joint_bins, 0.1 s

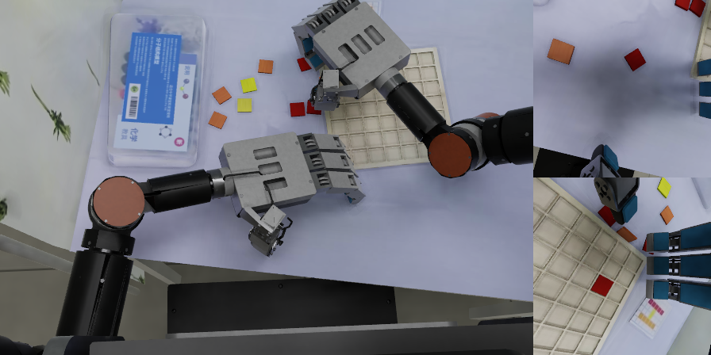R joints -38 87 143 57 -57 -59 -38, 521 -74 40, 4 1 -100, -100 1 -4, 28, tips -101 -66 136, -95 -105 132, -70 -122 129, -44 -137 125. L joints -83 -112 -76 94 -48 -66 -103, 270 -2 34, -13 15 -98, 70 -69 -20, 141, tips -105 37 147, -155 201 129, -125 218 128, -93 233 128. Camera 85 36 907, 28 -1 -96, -4 -100 0

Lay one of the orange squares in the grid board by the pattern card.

126 130 128 125 130 129 126 57 128 128 128 128 128 128 128 128 128 128 128 128 128 128 128 128 128 128 128 249 128 128 128 128 128 128 128 128 128 128 128 128
